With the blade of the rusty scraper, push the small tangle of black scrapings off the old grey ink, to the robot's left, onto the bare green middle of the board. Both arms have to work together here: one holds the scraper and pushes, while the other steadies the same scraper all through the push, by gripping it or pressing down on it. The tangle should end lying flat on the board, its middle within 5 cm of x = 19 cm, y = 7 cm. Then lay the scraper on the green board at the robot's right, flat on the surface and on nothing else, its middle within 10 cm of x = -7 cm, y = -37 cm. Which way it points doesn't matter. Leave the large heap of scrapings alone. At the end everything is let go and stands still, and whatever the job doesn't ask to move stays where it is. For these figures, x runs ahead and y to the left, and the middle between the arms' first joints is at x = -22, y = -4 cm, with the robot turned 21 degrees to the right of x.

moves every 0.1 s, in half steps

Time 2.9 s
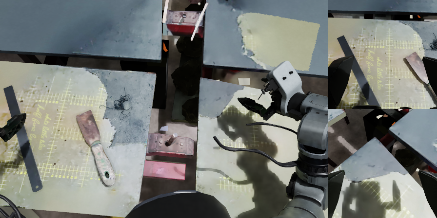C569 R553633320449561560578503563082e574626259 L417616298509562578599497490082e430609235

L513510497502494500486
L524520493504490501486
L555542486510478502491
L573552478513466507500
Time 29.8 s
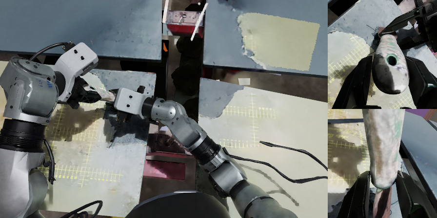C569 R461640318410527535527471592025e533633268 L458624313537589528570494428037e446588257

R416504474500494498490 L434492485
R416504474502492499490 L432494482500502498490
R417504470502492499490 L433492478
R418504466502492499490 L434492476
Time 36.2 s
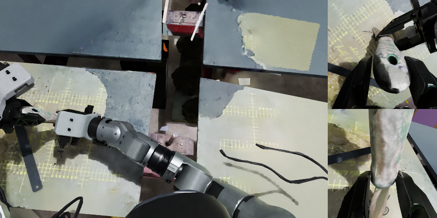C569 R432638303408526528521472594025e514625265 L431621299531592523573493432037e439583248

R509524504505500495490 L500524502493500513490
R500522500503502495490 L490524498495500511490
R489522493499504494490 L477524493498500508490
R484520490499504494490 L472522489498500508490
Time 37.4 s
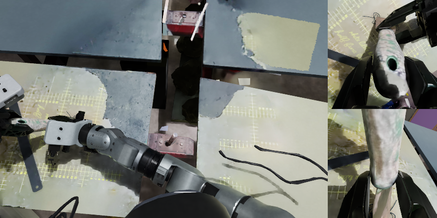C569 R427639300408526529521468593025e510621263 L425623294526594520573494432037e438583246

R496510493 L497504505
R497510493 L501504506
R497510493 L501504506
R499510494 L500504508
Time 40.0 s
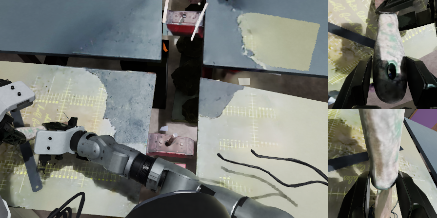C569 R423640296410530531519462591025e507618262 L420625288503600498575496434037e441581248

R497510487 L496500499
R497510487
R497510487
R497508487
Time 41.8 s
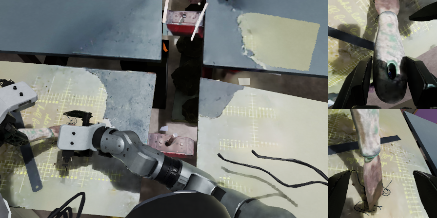C569 R439637297410533529518467593069e519630262 L422625287506600496574493433037e441580249

R629438565503522507500 L493484504503498507490
R629442573500524508500 L499468504503500507490
R629448582498528510500 L543460510511502496490
R630452586498530510500 L588466512516506485490
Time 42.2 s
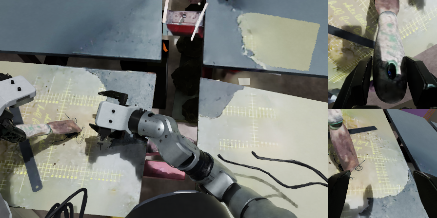C569 R460629308413532538529469591069e530634266 L426619288506600499573495432037e442576247

R632456584498532510500 L613500510527510471490
R637460581496534509500 L617524509537512464490
R642462578494538509500 L623534508543516457490
R645464575494540509500 L631530512547520458490
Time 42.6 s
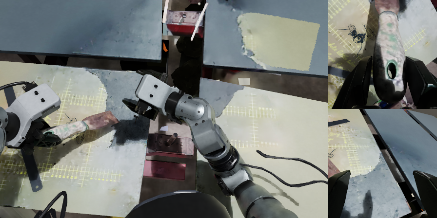C569 R482623320420530551545475586069e539634268 L444623288529594517568492427037e437575237

R648466572493542511500 L643526513547520458490
R650468568493544511500 L650528510547520458490
R653470565493546511500 L663522514542518461490
R656472563494546509500 L665516514539514464490
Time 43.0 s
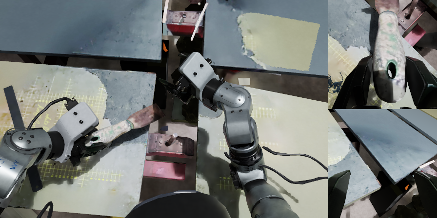C569 R505619329431529566564483575069e547632270 L468630288553579532559494419037e433581232

R659472560492546508500 L667512514532512470490e503524542
R661474558492548508500 L665510514527508473490e512526564
R661476556492550508500 L663502516522506478490
R659474556492548508500 L660494519519502482490
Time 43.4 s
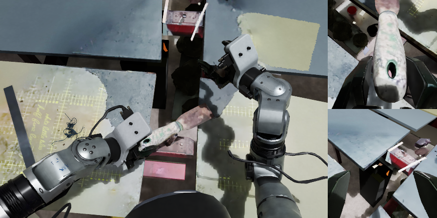C569 R529616338447531579581491558069e554628272 L496635289566567534550495414037e436586244

R658472553492548508500 L654502518512498484490
R657474549492548508500 L648508518508494485490
R638478541492544506500 L642516525507492487490e586558590
R623480535495538505500 L637524528507490487490e595576576
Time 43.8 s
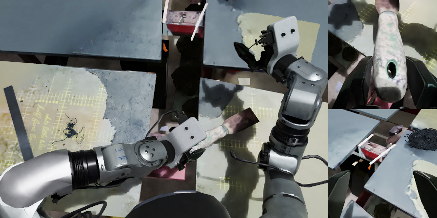C569 R550614345463535586592500539069e560622275 L524641288571563531546492412037e451592261

R593482526498530501500 L622538533509490490490
R574484519500524498500 L607548535512492493490
R551484510503516497500 L575556540512490494490
R540484505505512495500 L551566537509490496490e555580501
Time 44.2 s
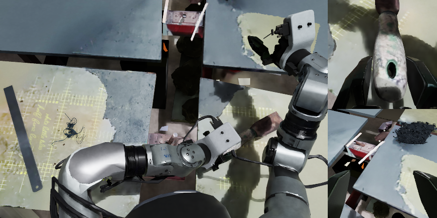C569 R557614348469537588595504532069e561619276 L542650289574560531545491411037e466604268

R532482503505510495500 L530558532507490497490e535570492
R528482502506510493500 L520546527509492498490
R528484502505510495500 L511522525509492498490
R526484502506510493500 L506516518506494499490
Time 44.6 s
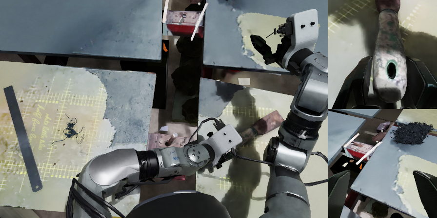C569 R559613348470536588595503531069e562619276 L546660292574558534547492412037e471614266

R520486503505508495500 L501508513504494501490
R512490503503504497500 L498504510504494501490
R506494501 L499500506502494500490
R504498501 L499498504502494500490
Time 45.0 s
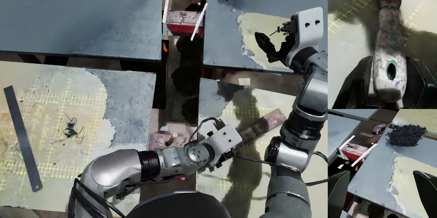C569 R561611348473535590596501528069e562618276 L547661293574558534546493412037e472615266

L499498506502494500490
L499498506502494500490
L499498504
L499498504
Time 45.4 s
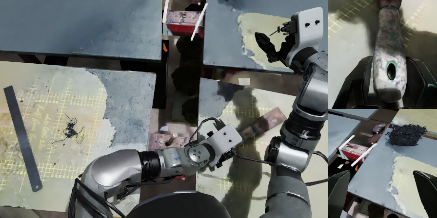C569 R561611348473535590596501528069e562618276 L547662293573558536548494412037e472615266

L499498504
hold
hold
hold
L500498500500500498529
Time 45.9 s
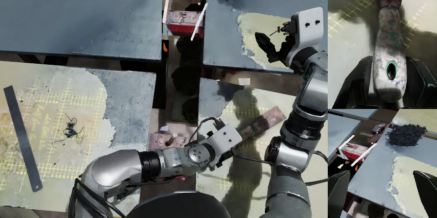C569 R561611348474535590596501528069e562618276 L546662293573558537549494413037e472615266

L500498500500500498529
L502498499500500500525
L503498497500502500507
L503498497
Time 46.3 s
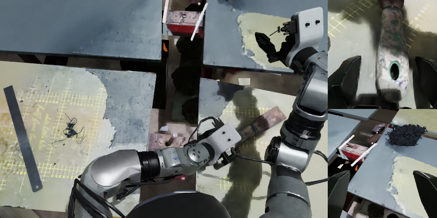C569 R561611348474535590596501528069e562618276 L546661294572558538550494413064e471615266

L503500497
hold
L497482497
L493466496
L476428488
L460400487
